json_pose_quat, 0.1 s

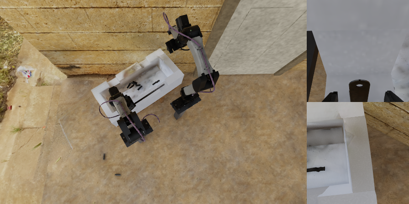R 270 -261 748, 45 -3 -89, -4 -100 1, 87. L 161 132 512, 3 -42 -91, 100 4 1, 32. Camera -211 201 1585, 27 -17 -95, -54 -84 0
{"right": {"position": [0.270, -0.261, 0.748], "rotation": [0.009, 0.973, -0.020, 0.229], "gripper": 0.087}, "left": {"position": [0.161, 0.132, 0.512], "rotation": [0.158, 0.676, 0.705, -0.145], "gripper": 0.032}}

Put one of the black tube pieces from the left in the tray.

{"right": {"gripper": 0.088}, "left": {"position": [0.160, 0.145, 0.543], "rotation": [0.154, 0.679, 0.703, -0.145]}}
